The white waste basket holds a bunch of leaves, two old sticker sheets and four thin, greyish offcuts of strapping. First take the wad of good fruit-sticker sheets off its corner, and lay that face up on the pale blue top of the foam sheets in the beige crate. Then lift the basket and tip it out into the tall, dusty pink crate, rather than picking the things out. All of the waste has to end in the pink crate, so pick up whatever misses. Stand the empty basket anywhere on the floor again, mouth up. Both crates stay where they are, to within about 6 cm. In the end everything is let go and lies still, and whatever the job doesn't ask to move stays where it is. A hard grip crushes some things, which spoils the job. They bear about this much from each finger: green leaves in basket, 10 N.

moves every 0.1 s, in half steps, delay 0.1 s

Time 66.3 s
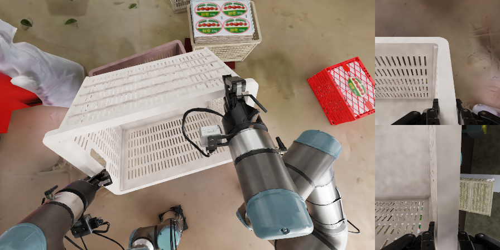C578 R523596302494548588486413547029 L425643241491595530404499472027

R509548497470502490490 L516508459469502492490
R509548497472502490490 L515510461471502492490
R509550497472500490490 L517512461473502493490
R509552497473500491490 L517512461473500491490
R508552496473500493490 L517514461473500491490
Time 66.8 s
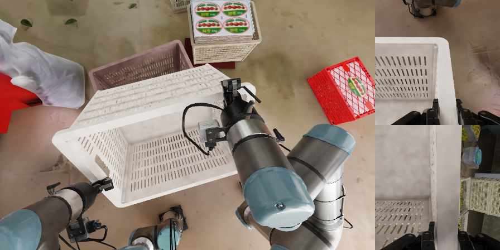C578 R524602301497560580483421559029 L428644235495599516404499472027

R508552496475500494490 L517514463475500492490
R507552498475500492490 L516516465477500492490
R505552497477500492490 L515516467479498493490
R505552497479500493490 L515516469479498493490
R505552497479500493490 L515516469479498495490
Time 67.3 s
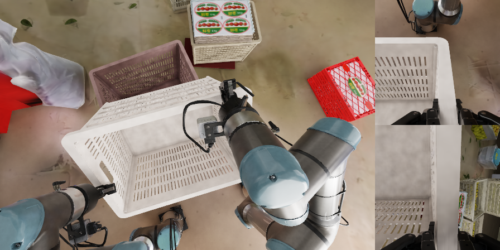C578 R524611301499571570479431570028 L430646229499600501404500472027

R505552497479498493490 L515516469479498495490
R505544497483498494490 L513514475483498494490
R505544497483498494490 L513516475483498494490
R505544497483498494490 L514516477483498494490
R504546499483498494490 L514518477483498494490
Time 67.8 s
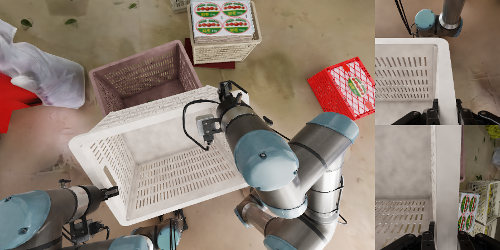C578 R524618301500578563477439576028 L432648224502600491404500471027

R504550499481498494490 L515518475483498494490
R504552499481498494490 L515518475483498494490
R504554499481498494490 L513520475483498494490
R503554499482498492490 L513520475481498494490
R503546499485498493490 L511518479485498495490
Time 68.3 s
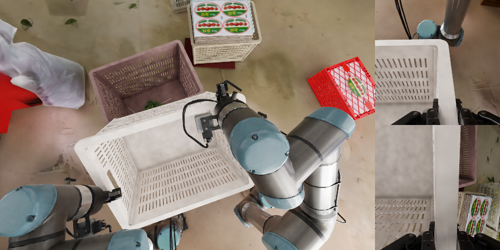C578 R525625300502583555474447581027 L434651220505598483405500470027

R503546499485498493490 L511518480485498495490
R503546499485498493490 L510518482485498495490
R503548499485498493490 L510520482485498495490
R502552501485498493490 L512522483485496495490
R502552501485498495490 L513522481485496495490
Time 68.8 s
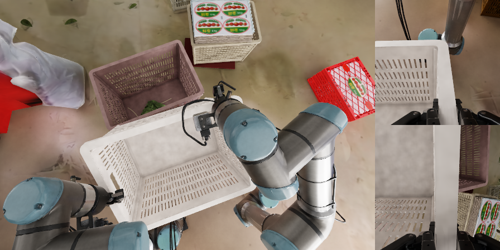C578 R524631300503587549472454584027 L436653217508597475405500469027

R502554501485498495490 L513524481485496495490
R503554499483498494490 L513524481485496495490
R503554499484498492490 L513524481485498495490
R503542499487498494490 L509518486489498496490
R503542499489498494490 L508520488489498496490
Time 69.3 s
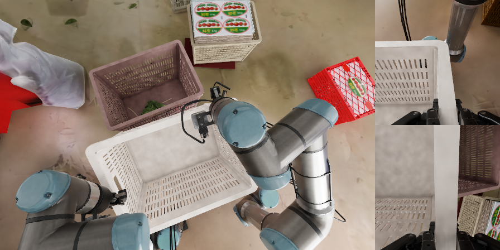C578 R524638300505590543470460587027 L437656214510594469405500467027

R502544501489498494490 L508522490491498497490
R502548501489498494490 L508524490489498496490
R502550501489498494490 L508526490489498496490
R502552501489498496490 L508528490489498496490
R502552501489498496490 L508528490489498494490
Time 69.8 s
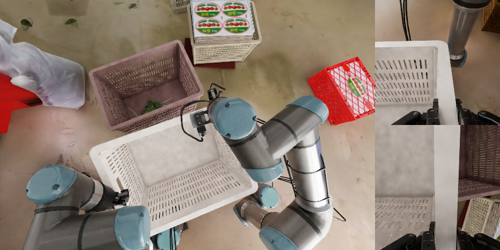C578 R524645301507593537468467589027 L438660212513592463406499466027

R500552500489498496490 L508530490489498494490
R500550500489498496490 L508530488489496494490
R503540499491498495490 L507524492492498497490
R502540501493498496490 L504524493492498497490
R502540501493498496490 L504526495494498498490
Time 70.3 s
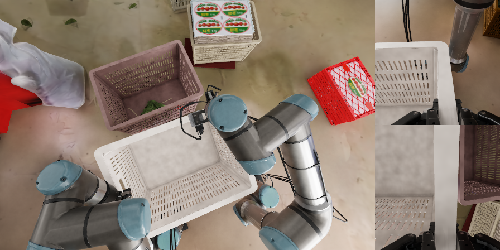C578 R523652301508594533466472590027 L439664211515590458406500465027

R501544503493498496490 L503530497492498497490
R501548503493498496490 L503532497493498496490
R501548503493498496490 L503534497493498496490
R501550503493498496490 L503534497493498496490
R501550503493498496490 L503536497493498496490
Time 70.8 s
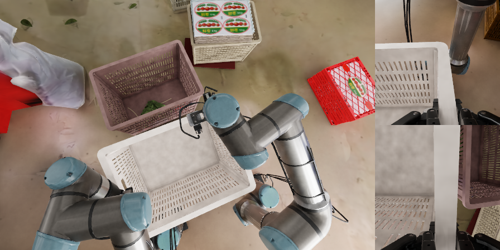C578 R523659302509595529465476590027 L440668210517588455407500464027

R501550503493500496490 L503536497492498497490
R502540501492500497490 L503528497494498498490
R502540501493500496490 L503528499494500498490
R502540501493500496490 L503530499495500496490
R501544503493500496490 L500532500493500496490
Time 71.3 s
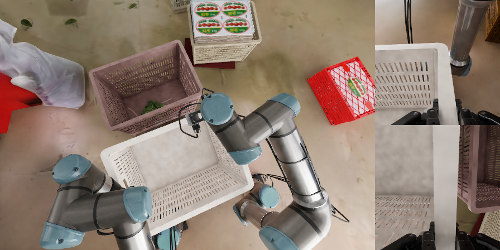C578 R523665302510596526464479591027 L440673210518586452407500464027

R501550504491500495490 L500536500493500496490
R501552504491498495490 L500536500491498495490
R501552504491498495490 L499538502491498495490
R500552506491498495490 L499538502491498495490
R501552504492500493490 L499538502491498495490
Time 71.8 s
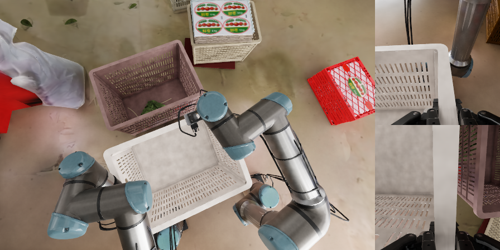C578 R522672303512597522463484591026 L440678210520584449407500463027

R501542504493500496490 L499530502493500496490
R501542504494500494490 L499532502495500496490
R501544504493500496490 L499532502495500496490
R501546504493500496490 L499536504493500496490
R501550504493500496490 L499538504493500496490
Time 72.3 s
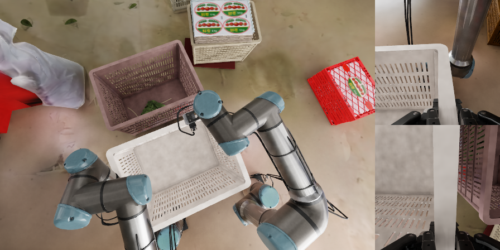C578 R521678303514597519462487592026 L440682210522582447407501463027

R500552506493500496490 L499538504493500496490
R500552506494500494490 L499540504493500496490
R500552506492500493490 L499540504493500496490
R500552506492500493490 L499540504491498495490
R501542504494500494490 L499532504493498496490
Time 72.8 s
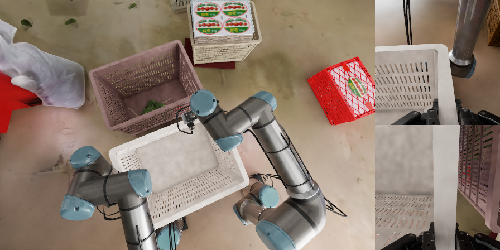C578 R521686304516598515462492592026 L440688211524579444407502463027

R501542504493500496490 L499532504493498496490
R501542504495500496490 L497532503493500496490
R501546504493500496490 L496534505493500496490
R501550504493500496490 L496538505493500496490
R501550504494500494490 L496540505493500496490
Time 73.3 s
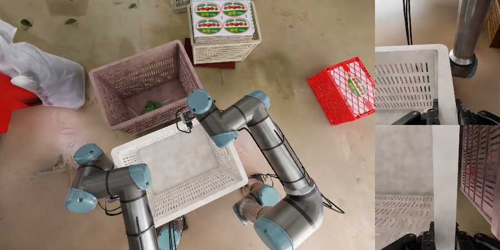C578 R520691305517598513462495592027 L439693211526577442407502462027

R501552504494500494490 L498540506493500496490
R501552504494500494490 L498540506493500496490
R501552504494500494490 L498540506493500496490
R501542504493500496490 L499532504495500496490
R499542502493500496490 L499532504495500496490
